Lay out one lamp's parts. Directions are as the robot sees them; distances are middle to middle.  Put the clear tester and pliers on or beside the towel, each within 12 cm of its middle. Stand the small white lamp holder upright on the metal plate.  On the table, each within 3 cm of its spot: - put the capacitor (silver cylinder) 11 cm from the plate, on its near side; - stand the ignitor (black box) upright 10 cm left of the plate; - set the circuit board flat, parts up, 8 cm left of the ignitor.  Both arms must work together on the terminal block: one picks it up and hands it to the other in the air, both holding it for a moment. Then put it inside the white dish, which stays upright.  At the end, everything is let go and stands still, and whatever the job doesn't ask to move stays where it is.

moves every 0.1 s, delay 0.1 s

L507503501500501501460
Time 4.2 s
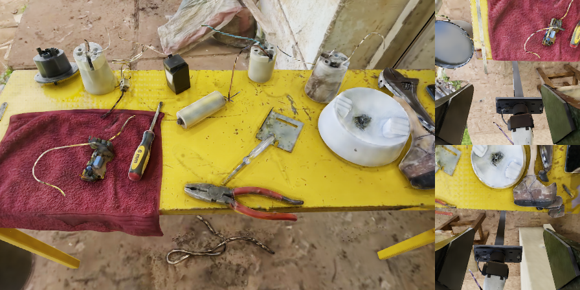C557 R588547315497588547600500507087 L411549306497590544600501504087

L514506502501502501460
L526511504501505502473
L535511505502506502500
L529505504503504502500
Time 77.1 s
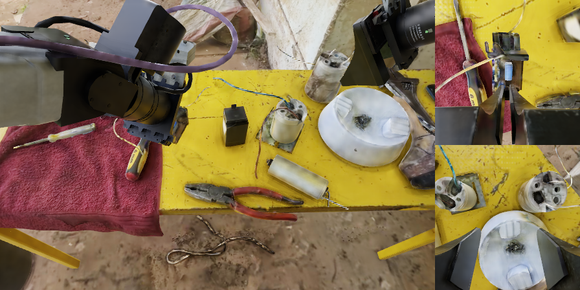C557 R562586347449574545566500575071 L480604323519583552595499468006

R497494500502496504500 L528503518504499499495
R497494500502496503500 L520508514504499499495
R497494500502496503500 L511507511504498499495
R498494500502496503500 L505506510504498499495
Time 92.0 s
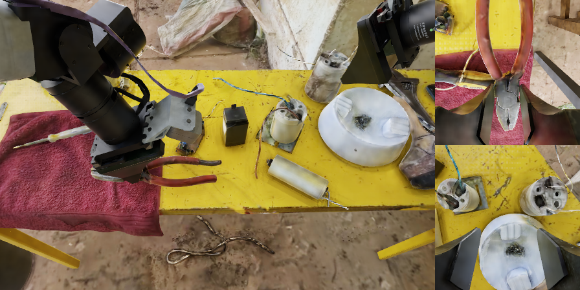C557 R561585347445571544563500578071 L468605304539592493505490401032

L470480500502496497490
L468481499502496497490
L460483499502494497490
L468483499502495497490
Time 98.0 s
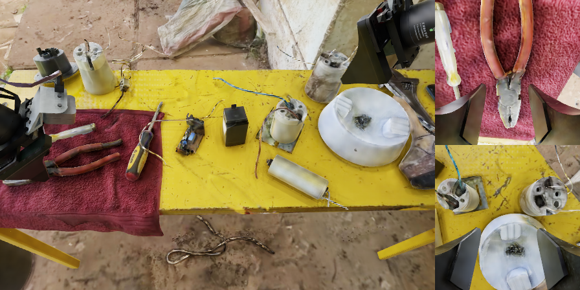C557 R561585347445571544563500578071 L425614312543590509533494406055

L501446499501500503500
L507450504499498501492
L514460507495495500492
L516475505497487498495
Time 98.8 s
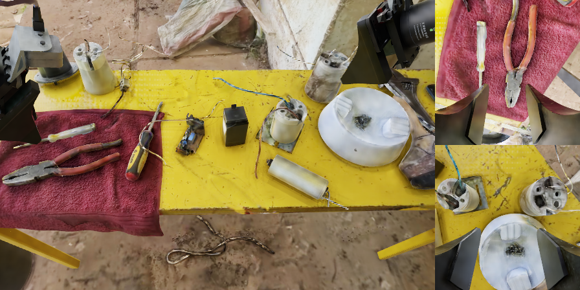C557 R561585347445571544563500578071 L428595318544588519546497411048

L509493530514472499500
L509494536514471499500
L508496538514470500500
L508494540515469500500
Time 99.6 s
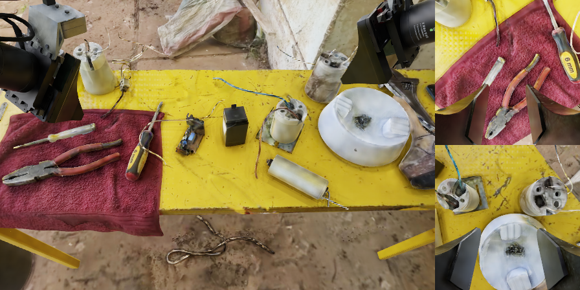C557 R561585347445571544563500578071 L439595330533579552583502445048

L504498543515465499500
L504496545516465499500
L504493546517465499500
L505489547518464498500
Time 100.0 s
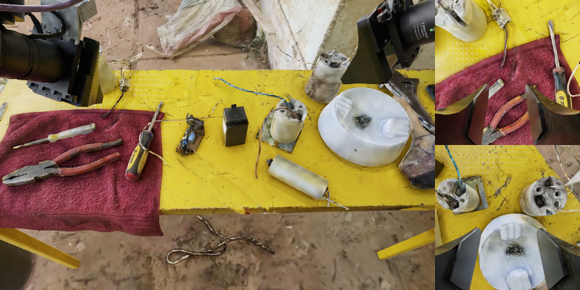C557 R561585347445571544563500578071 L444595339520574564594503467048

L505483548520464497500
L500480541518471498500
L498478538519471498500
L497480535519470498500
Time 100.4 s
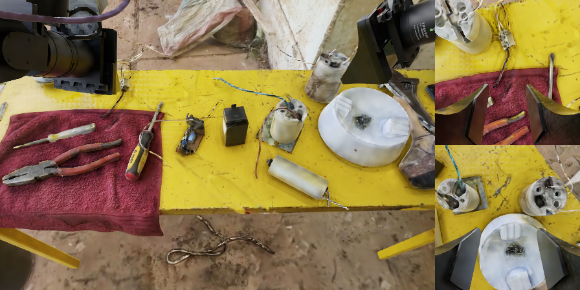C557 R561585347445571544563500578071 L448596346506569572600502490048

L500489533517474499500
L501495529514479499500
L498496526513483500500
L497492524512486501500
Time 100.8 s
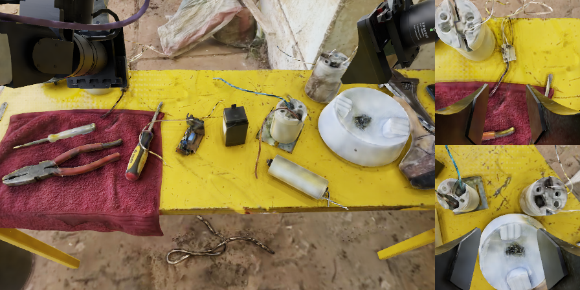C557 R561585347445571544563500578071 L450598351495566575600500506048

L498490521512489501500
L498490519511491501500
L497492517511492501500
L497496515510492502500
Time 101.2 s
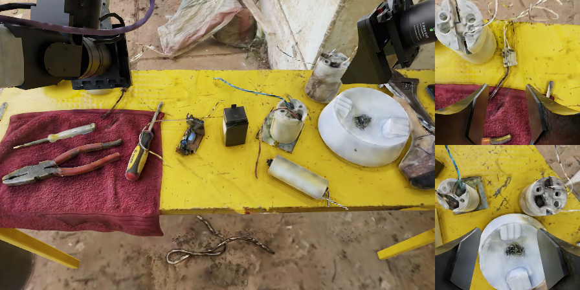C557 R561585347445571544563500578071 L450600353492564576599499511048

L497498514509493502500
L496498512508493503500
L496498510507493503500
L495497510507493503500
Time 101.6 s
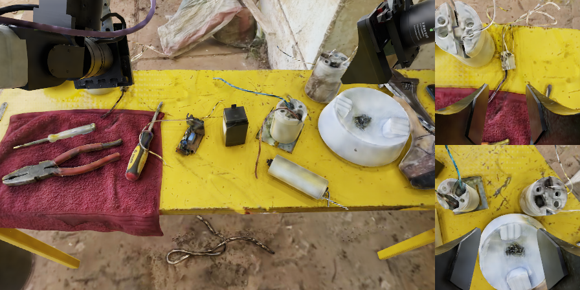C557 R561585347445571544563500578071 L450600354493563577599499511048

L495496509507493503500
L496496509507493503500
L496496510508493503500
L495496510508493503500
L495496509507493503500
L495497509507493503500
L495497509507493503500
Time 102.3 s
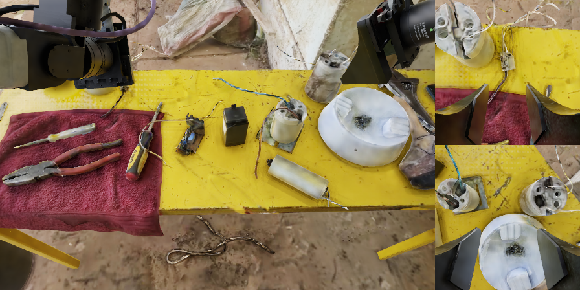C557 R561585347445571544563500578071 L450600354493563577599498511048

L495497509507493503500
L495497508507493503500
L495497509507493503500
L495497507506493503500
L495498507506493503500
L496498506506494502500
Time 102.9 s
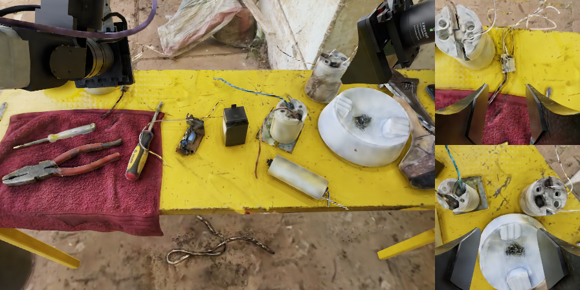C557 R561585347445571544563500578071 L450600355491562578599499512048

L496498506506494502500
L495497506505494502500
L495498506505494502500
L495497506505494503500
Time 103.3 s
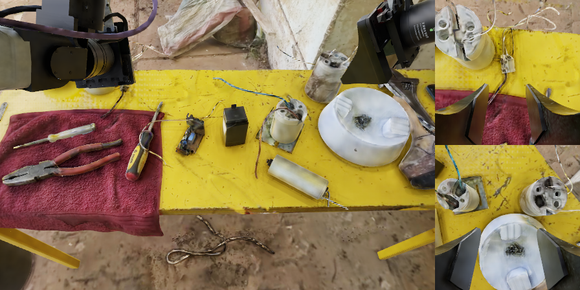C557 R561585347445571544563500578071 L450600355491562578599498512048

L495498506505495503500
L495498505505495503500
L495497506505495503500
L495497506505495503500
L495497506505495503500
L495497506505495503500
L495498505505495503500
L496498505504495502500
L496499503503496502500
L496499502503496501500
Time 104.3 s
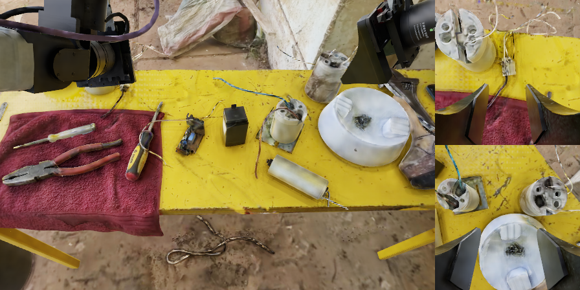C557 R561585347445571544563500578071 L450599356489560579599499514048

L497499502503497501500
L497499502502497501500
L497499501502497501500
L497499502502497501500
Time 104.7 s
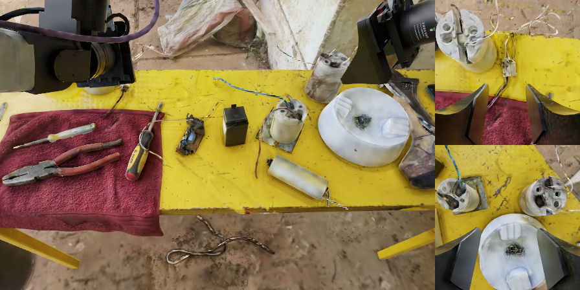C557 R561585347445571544563500578071 L450600356489559580599499514048

L499498509504496501500
L501497516505496500500
L498505521505494500500
L494508525506493500500
L494509523506493499500
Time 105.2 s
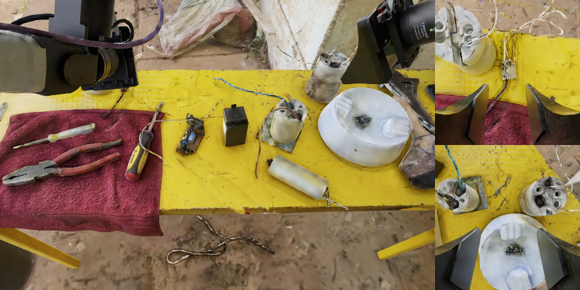C557 R561585347445571544563500578071 L450604358487560579599500516048

L493508520506493499500
L495501517506494499500
L495498514506495500500
L495497511506495500500
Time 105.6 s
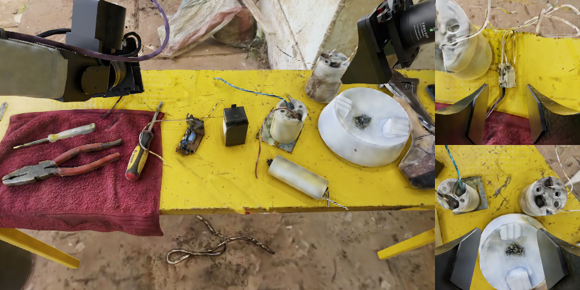C557 R561585347445571544563500578071 L450611360486561578598500518048

L494498509505495500500
L494501506504495501500
L493504504503496501500
L493505502502496501500
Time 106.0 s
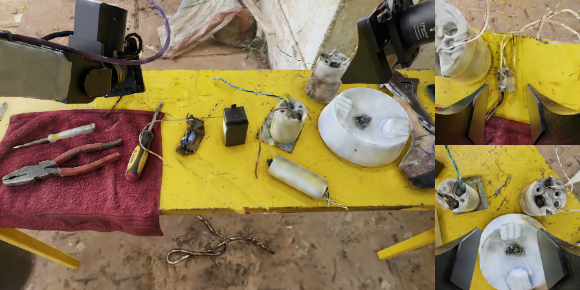C557 R561585347445571544563500578071 L450612361485559579598499518048

L493507501502496501500
L494509500501496501500
L494507500501496501500
L493504501501496501500
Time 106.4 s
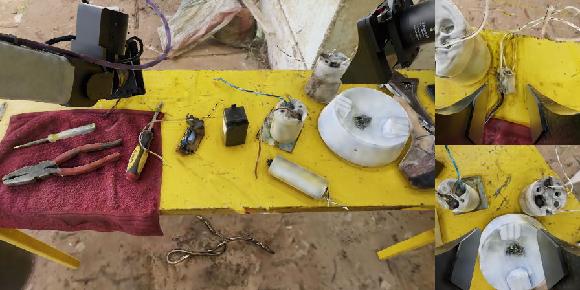C557 R561585347445571544563500578071 L450613361485559579598499519048

L492501501502496501500
L492501501502496501500
L493501501502496501500
L493500501502496501500
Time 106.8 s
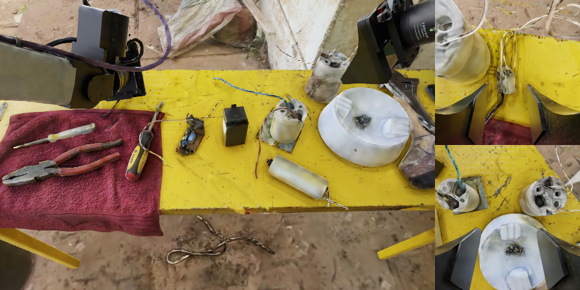C557 R561585347445571544563500578071 L450614361485559579598499519048

L493500501502496501500
L492501501501496501500
L492501501501496501500
L493501501501496501500
L493501501501496501500
L493501501501496501500
L493501501501496501500
L493501501501496502500
L493501501501496502500
L494501501501497501500
L494499501501497501500
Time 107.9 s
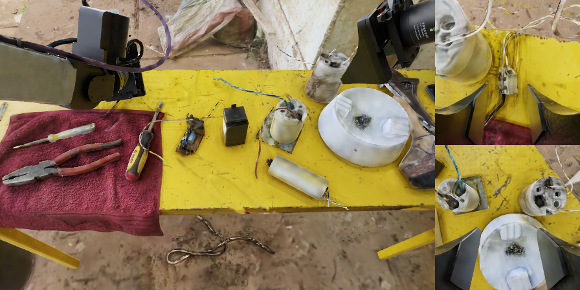C557 R561585347445571544563500578071 L450614361484559579598500520048

L495499501
L496499501
L495499501
L495500501
L495499501
L496499501
L495499501
L495499501
L495499501501498501460
L496499501501498501460
L496499501501498501469
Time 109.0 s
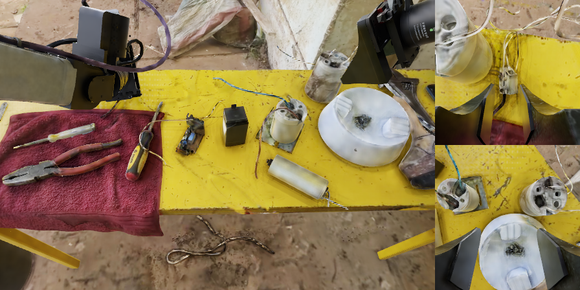C557 R561585347445571544563500578071 L450614361484559579598500521028

L496500501501498501478
L495500501501498501478
L495500501501498501478
L496486501
L498471500502498501490
L502458497
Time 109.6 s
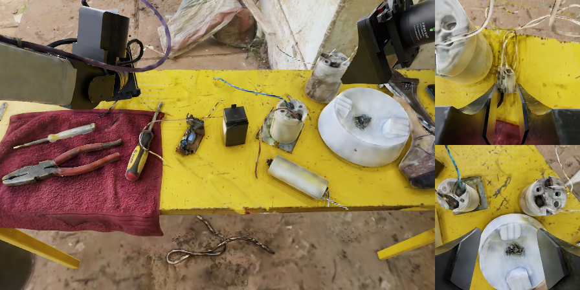C557 R561585347445571544563500578071 L450614361483559579598500521024

L505445493502498501490
L507441494504498500490
L509449494506507499490
L508463492505515498490
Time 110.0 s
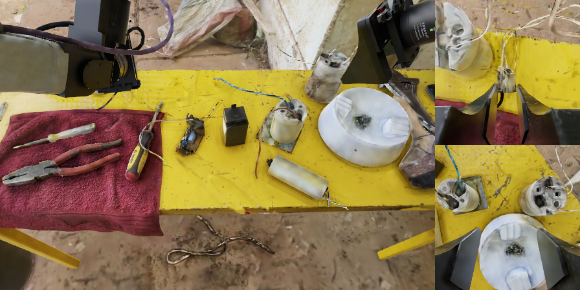C557 R561585347445571544563500578071 L451606360484559579598500520024

L509474488504522499490
L515478487505528498490
L518473490507530497490
L522466492510531496490
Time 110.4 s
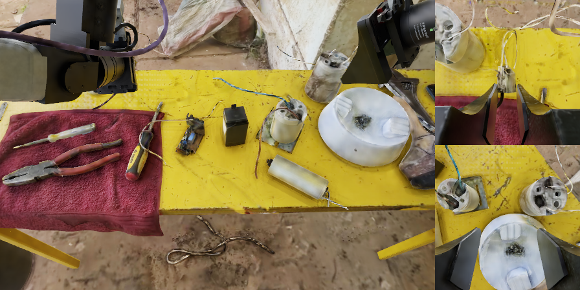C557 R561585347445571544563500578071 L454603355498560580600499503024

L527462492511532496490
L529462490512533496490
R493498498501497502474 L528463488511533496490
R485497497502494503474 L527464487511532496490
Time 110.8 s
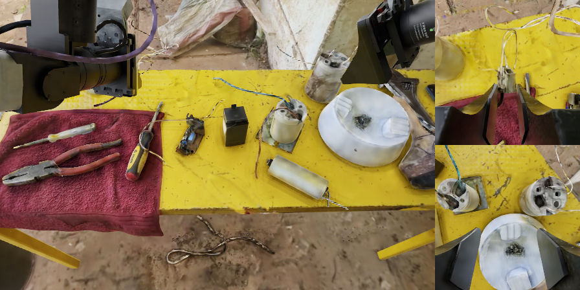C557 R561585347445571544563500578071 L460600352519558579598496479024

R473496493503489506484 L526467483509532495490
R463496491504485508500 L527471479507533496490
R453495487504481510500 L526469480508532496490
R449492486505480511500 L525466482509531496490
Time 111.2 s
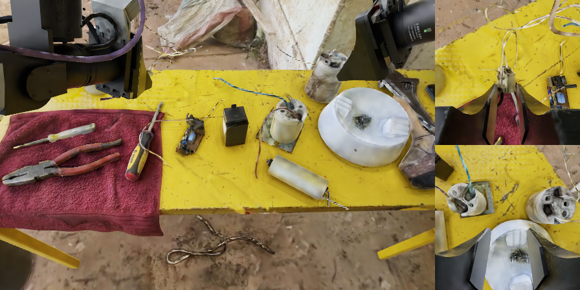C557 R557584346441569542559502581046 L467595348542553573588494453024

R458492489504483509500 L520467485508525496490
R458490491505483510500 L519465486509525496490
R456489493505482510500 L520461487509525495490
R460489495505484510500 L517460489510522495490
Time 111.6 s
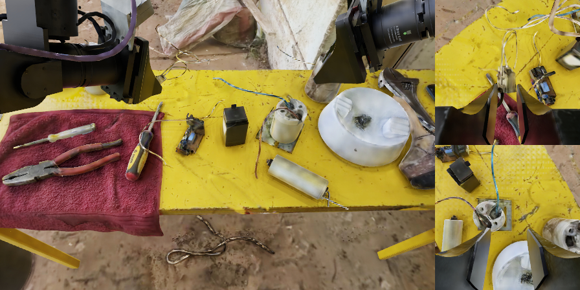C557 R543582342429563532544504590046 L474593343562550561573493432024

R456490494505483510500 L518466488508524495490
R454490494505482511500 L519474485506525496490
R459492496505484510500 L516478487505522497490
R457493495504483510500 L517479485504523496490
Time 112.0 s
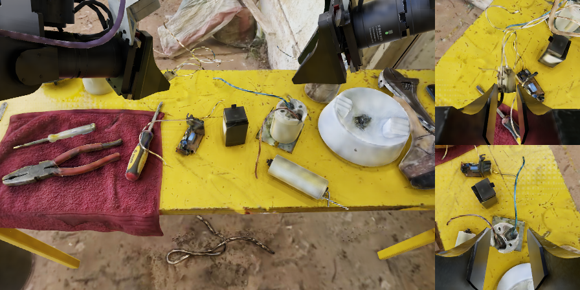C557 R532580339420556523530503595046 L479588341574545550558495419024

R455493494504482511500 L518483482503525496490
R460494495504484510500 L516485483502523497490
R460494493503483510500 L517485482502523497490
R463494493503484509500 L517485480502523496490
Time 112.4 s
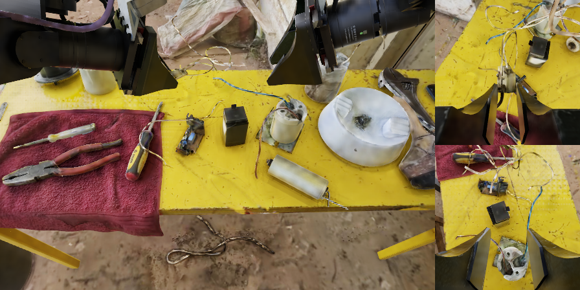C557 R521578336414549512515503599046 L483584338582542538543496410024

R464494494503485509500 L518485480502522496490
R470497494502487507500 L515487481501519496490
R474498495501489507500 L513488483501516497490
R478498496501490506500 L512488484501515497490
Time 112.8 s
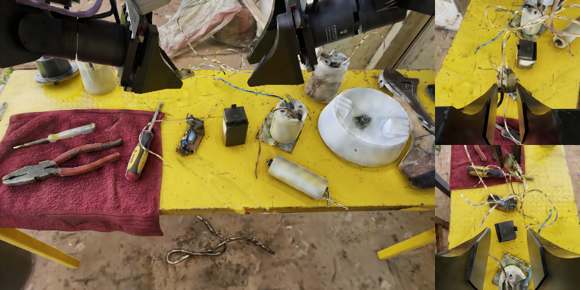C557 R513576334411545504505501600046 L486582336587541527531498405024

R479499495501491505500 L512488485501514497490
R480499496501492505500 L511489486500513496490
R482500496500492505500 L510489486500512496490
R484501498500493504500 L509490487500510496490
